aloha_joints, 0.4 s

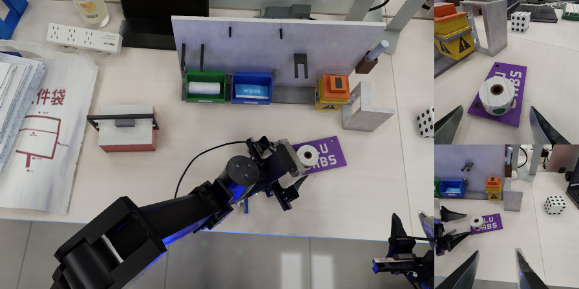R joints -2 26 34 -36 -6 -4, 234 -296 207, 86 7 -50, 8 -100 0, 42. L joints -49 131 70 43 11 6, 369 -152 38, 47 -82 -33, -87 -50 -1, 74. Camera 162 13 759, 31 1 -95, 5 -100 1
[-0.854, 2.286, 1.221, 0.755, 0.196, 0.105, 0.84, -0.031, 0.449, 0.600, -0.635, -0.113, -0.074, 0.48]

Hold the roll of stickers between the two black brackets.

[-0.868, 2.416, 1.405, 0.696, 0.185, 0.093, 0.85, -0.031, 0.449, 0.600, -0.635, -0.113, -0.074, 0.49]
